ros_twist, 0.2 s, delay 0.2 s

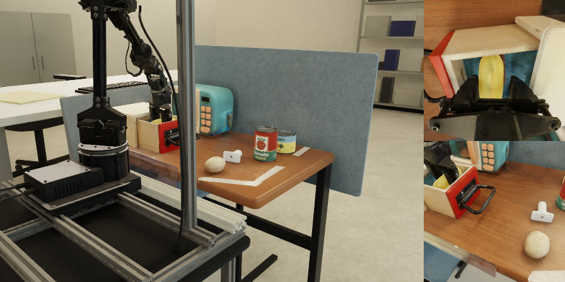R 271 143 77, 17 14 -98, 1 99 14, 38. Camera -376 -651 321, 71 65 -29, 68 -74 0

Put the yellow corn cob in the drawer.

twist: {linear: {x: 0.003, y: -0.001, z: -0.002}, angular: {x: 0.00, y: 0.00, z: 0.00}}
gripper: {position: 0.037}
